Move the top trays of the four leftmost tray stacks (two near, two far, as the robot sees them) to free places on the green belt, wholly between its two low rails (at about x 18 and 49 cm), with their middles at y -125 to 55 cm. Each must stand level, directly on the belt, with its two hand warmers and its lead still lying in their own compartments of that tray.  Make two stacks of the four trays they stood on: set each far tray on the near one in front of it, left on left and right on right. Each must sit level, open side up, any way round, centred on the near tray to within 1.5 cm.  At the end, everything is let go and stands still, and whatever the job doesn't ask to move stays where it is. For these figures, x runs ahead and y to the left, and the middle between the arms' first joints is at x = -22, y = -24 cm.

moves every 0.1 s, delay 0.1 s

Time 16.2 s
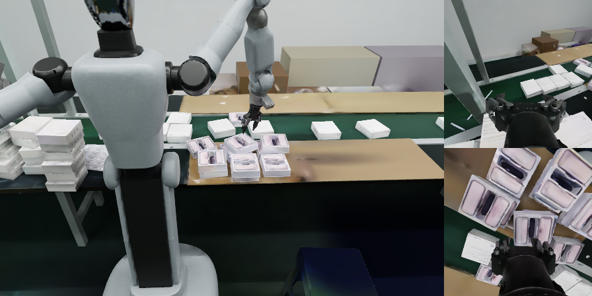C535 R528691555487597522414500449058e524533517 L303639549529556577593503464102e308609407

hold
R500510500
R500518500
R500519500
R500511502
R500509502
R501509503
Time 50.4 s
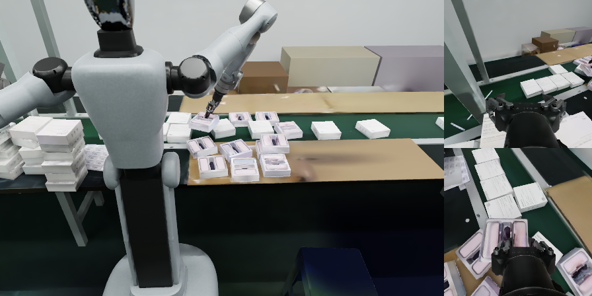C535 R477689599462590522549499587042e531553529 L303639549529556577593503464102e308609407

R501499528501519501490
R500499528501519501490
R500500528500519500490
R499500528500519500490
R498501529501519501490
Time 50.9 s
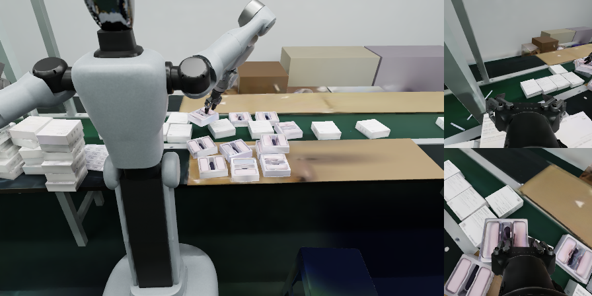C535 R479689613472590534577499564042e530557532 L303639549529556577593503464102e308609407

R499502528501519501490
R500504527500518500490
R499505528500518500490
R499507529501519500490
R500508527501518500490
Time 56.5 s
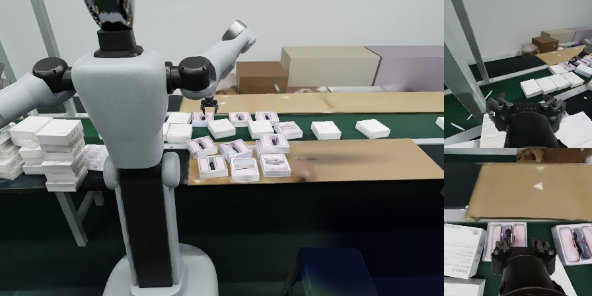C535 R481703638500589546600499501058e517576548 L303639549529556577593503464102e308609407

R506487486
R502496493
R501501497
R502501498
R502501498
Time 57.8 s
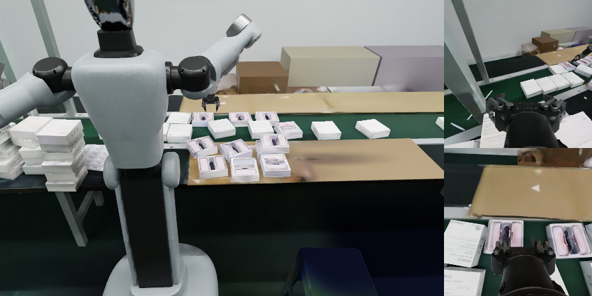C535 R484700632500589545600497506058e521568544 L303639549529556577593503464102e308609407

R533500462495487493500e504471487
R543501446492485492500e505465482
R553501429488485492500e506461478
R557500416485487493500e506460474
R557497406483490495500e507462471
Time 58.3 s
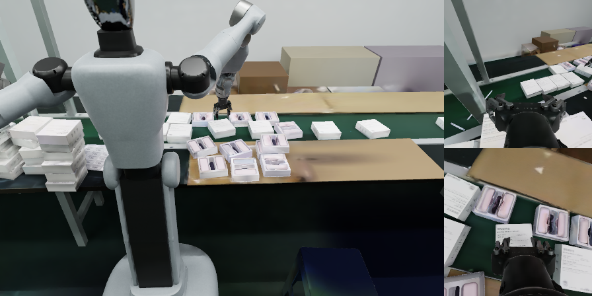C535 R505700604501595530594488533058e523553535 L303639549529556577593503464102e308609407

R551495400482493497500e506465470
R542493402483496499500e506470471
R530492412485498501500e505476474
R519492431488500502500e504482479
R510495458493500501500e502489487
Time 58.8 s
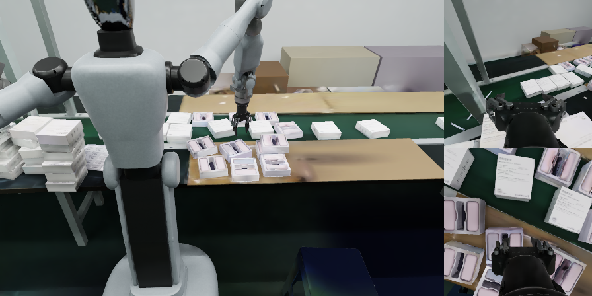C535 R523697559500600503590498543058e525540523 L303639549529556577593503464102e308609407

R503498483e501496495
R499499496
R498499500
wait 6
R500508500
R500517500
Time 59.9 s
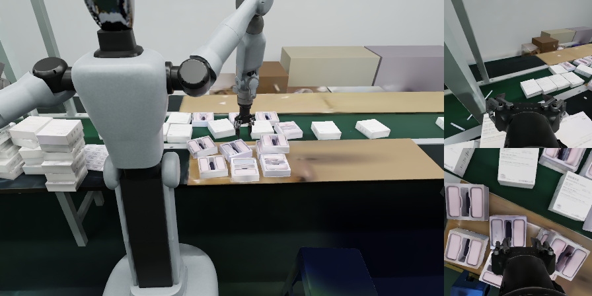C535 R524698554500600501590500543058e526539522 L303639549529556577593503464102e308609407

R500522501
R500520502
R500517502
R501514502
R501510502
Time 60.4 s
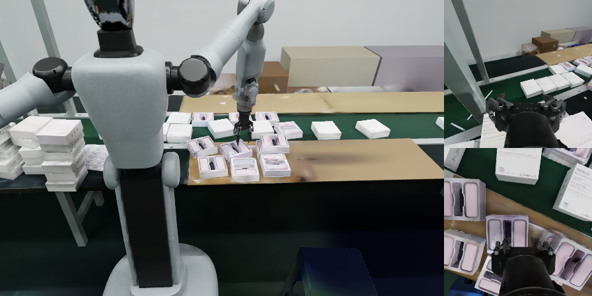C535 R524707554500600500590500543058e528545526 L303639549529556577593503464102e308609407

R501508502
R500507502
R500507502
R500506503
R501506503
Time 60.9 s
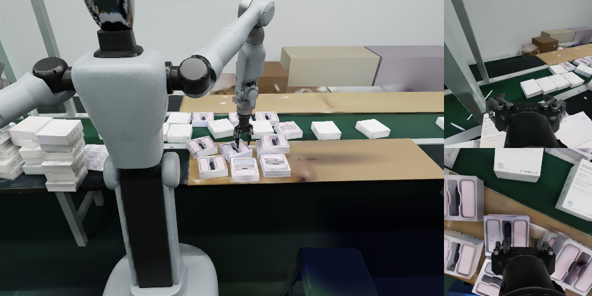C535 R524710554500600500590500543058e528548528 L303639549529556577593503464102e308609407

R501506503
R501506502
R500503502
R500501502
R500501503
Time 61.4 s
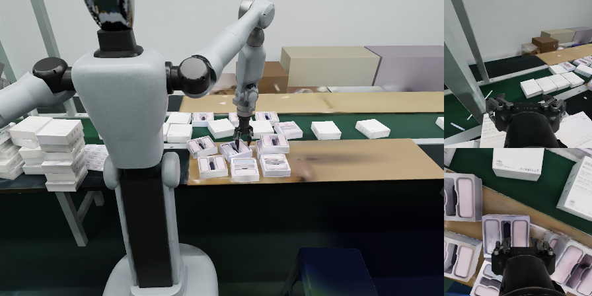C535 R524712554500600500590500543058e529550529 L303639549529556577593503464102e308609407

R500501503
R500500503
hold
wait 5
R500500500500501500460
R500500500500501500460
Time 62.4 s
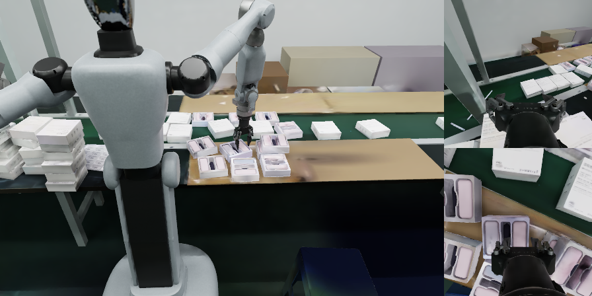C535 R524712555500600501591500542049e529550529 L303639549529556577593503464102e308609407

R500500500500500500460
R499499499500500501460
R499492499500500501460
R500485500500500500460
R500475500
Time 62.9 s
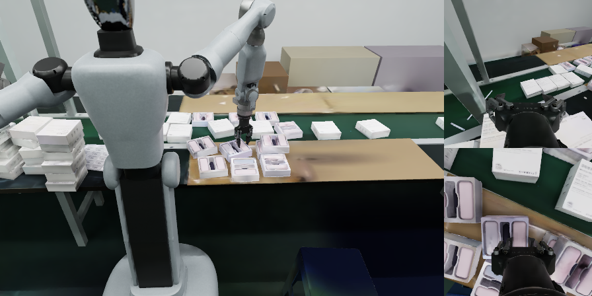C535 R524709555500600501591500542043e529547526 L303639549529556577593503464102e308609407

R499468500
R502471490499503500490
R505477479500506500490
R508489467499508500490
R508497463499510501490
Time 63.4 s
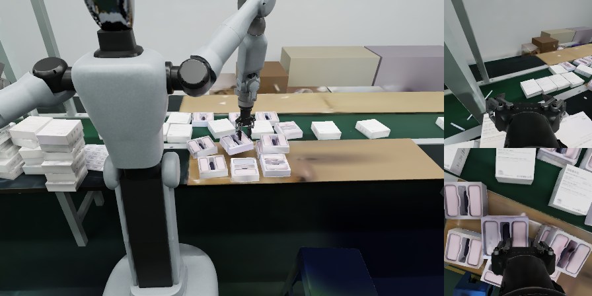C535 R525698549500600501593500536043e528538518 L303639549529556577593503464102e308609407

R509500461500510501490
R505500475500506500490
R504500474499506500490
R507499470500508500490
R509500460499510500490
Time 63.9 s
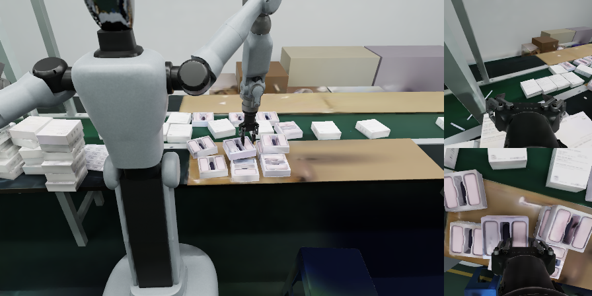C535 R529698534500600501597500523043e531535511 L303639549529556577593503464102e308609407

R505500475499507500490
R505500475500507501490
R507499473501508501490
R507500466499508500490
R504500474499506500490
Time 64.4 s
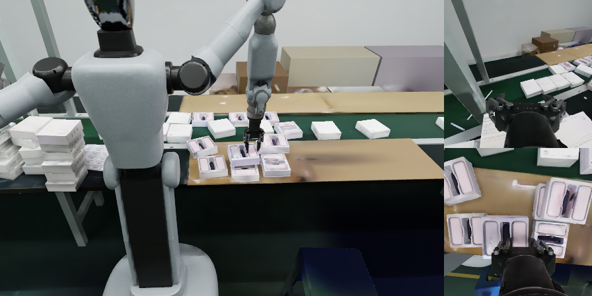C535 R532698520499600501599501510043e532534505 L303639549529556577593503464102e308609407

R502500485499504500490
R501505490
R501508492500502500490
R502509489
R502508492500502500490
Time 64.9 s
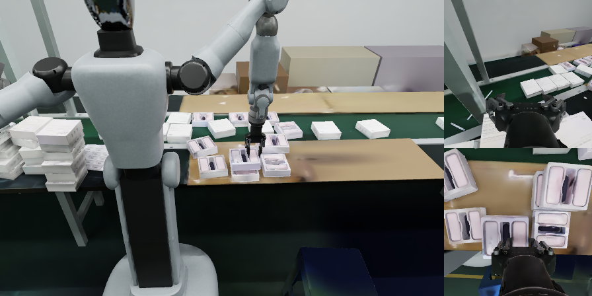C535 R533700514499600501600501506043e534535504 L303639549529556577593503464102e308609407

R502505495
R502504497
R502505499
R501505499
R501505500
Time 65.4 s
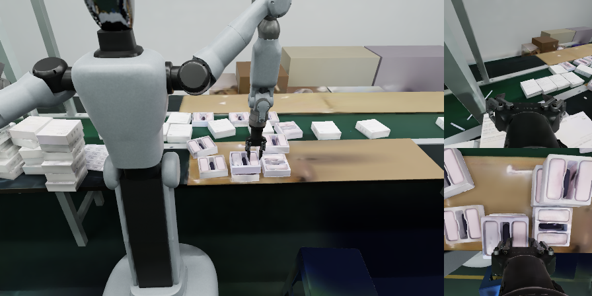C535 R533702513499600501600501504043e536537504 L303639549529556577593503464102e308609407

R501505500
R501505501
R501503501
hold
hold
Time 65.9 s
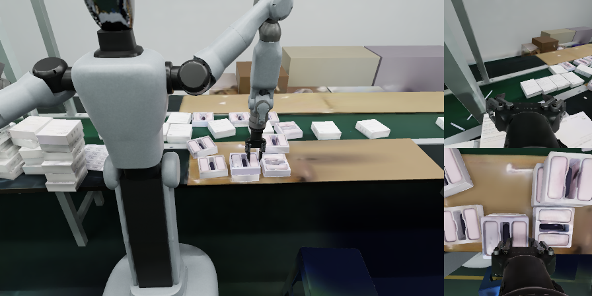C535 R533704513499600501600501504043e538539504 L303639549529556577593503464102e308609407

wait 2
R500500500500500500517
R500500500500500500517
R500499500500500500515
R500498500500500500505
R500485500
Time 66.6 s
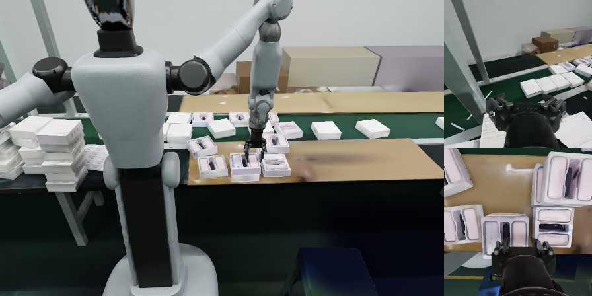C535 R534704513499600501600501504058e536537504 L303639549529556577593503464102e308609407

R499473500
R494470505501499500500
R487473509502498499500
R489485505
R494495501
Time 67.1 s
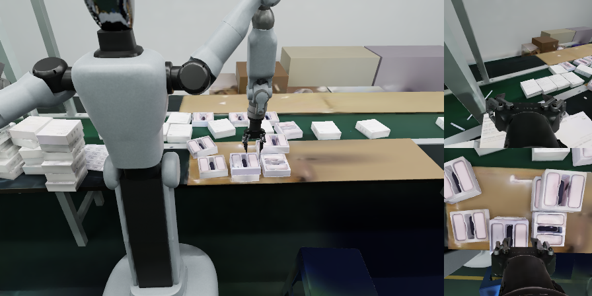C535 R531692516500600503600500506058e529529503 L303639549529556577593503464102e308609407

R499500498
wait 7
R499500504e499500502
R497500516502497499500e496500509
R493500534504493498500e491501518
R485502548506491497500e487503526
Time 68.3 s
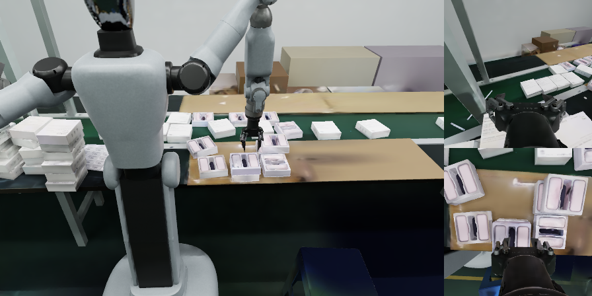C535 R529692522501600505599499510058e526528506 L303639549529556577593503464102e308609407

R475504558508489498500e484506532
R461506561508488499500e482509536
R449508560508488500500e480512538
R436510555507487503500e480515538
R430511546506488505500e480517536
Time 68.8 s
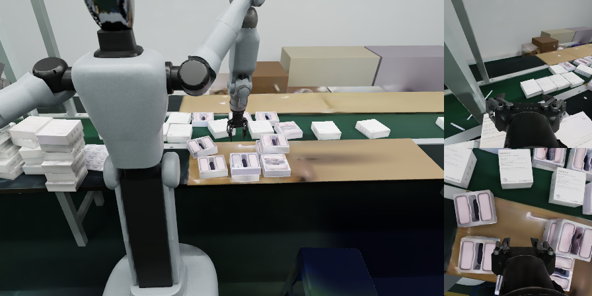C535 R509695550500598518596495528058e518533522 L303639549529556577593503464102e308609407

R430510538506490505500e481518533
R434509527504492505500e484517528
R446508517502494505500e488514521
R465505510502496504500e492510513
R485502505e497504505
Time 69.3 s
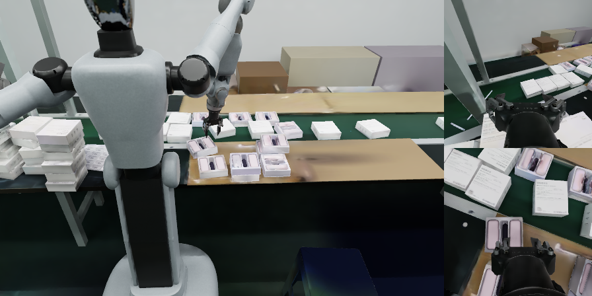C535 R482699563490597524592499539058e512539534 L303639549529556577593503464102e308609407

R496500502
R499500502
R499500502
R499500502
R499500502
R499500502
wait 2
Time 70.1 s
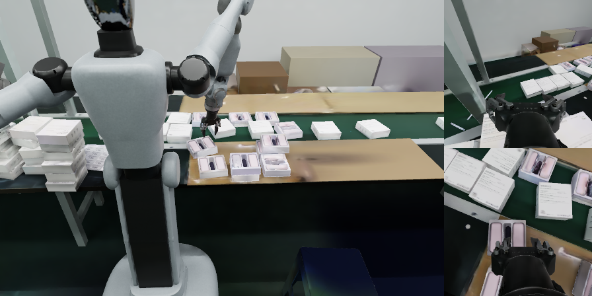C535 R481699564490596524592500540058e511541536 L303639549529556577593503464102e308609407

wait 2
R499509500
R499517500
R501519499
R501511500
R501509500
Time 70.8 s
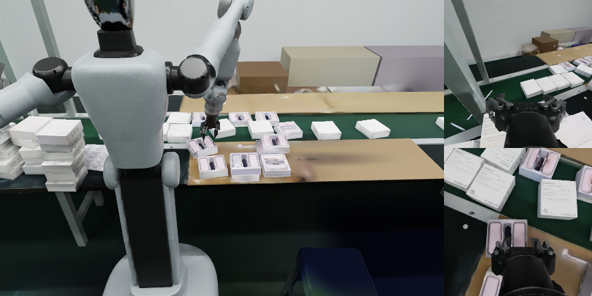C535 R481705563489596524592500540058e511545539 L303639549529556577593503464102e308609407

R501509501
R501510500
R501508501
R501506501
R501505501
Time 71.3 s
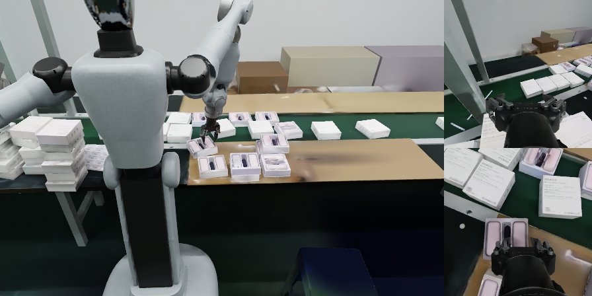C535 R481709564489596524592500540058e511549542 L303639549529556577593503464102e308609407

R501505500
R501505500
R501505500
R500503501
hold
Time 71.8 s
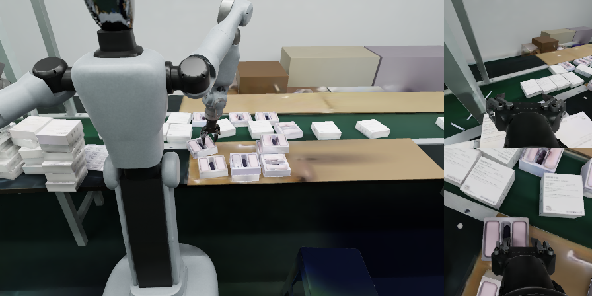C535 R481711564489596524592500540058e511551543 L303639549529556577593503464102e308609407

hold
hold
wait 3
R501500500500500500460
R501500500500500500460
R500499500500500500460
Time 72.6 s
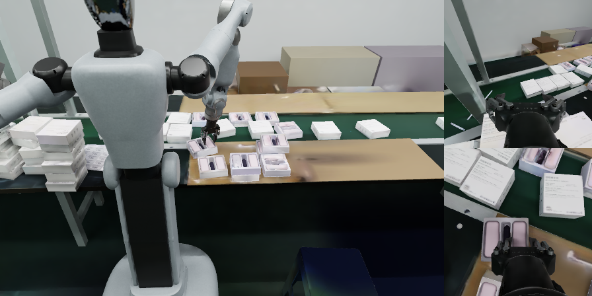C535 R481711564490596525592500540043e511551543 L303639549529556577593503464102e308609407

R500499499500500500460
R500489499500500500460
R500479499500500500460
R500470494500494500490
R500466489500488500490
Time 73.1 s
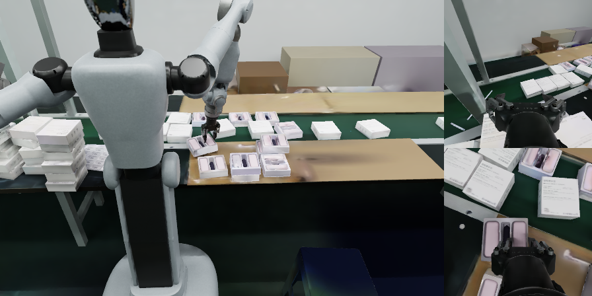C535 R481704563489596524590500543043e510545539 L303639549529556577593503464102e308609407

R502475484500484499490
R503485483500482499490
R503493480499482499490
R502495482500482499490
R502498482500482500490
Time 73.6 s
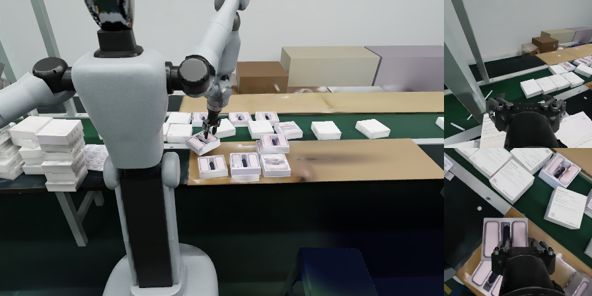C535 R481697555483597520572498569043e507536534 L303639549529556577593503464102e308609407

R502499481500482500490
R503500481500482499490
R502500481499482499490
R502500480499482499490
R502500480500482500490
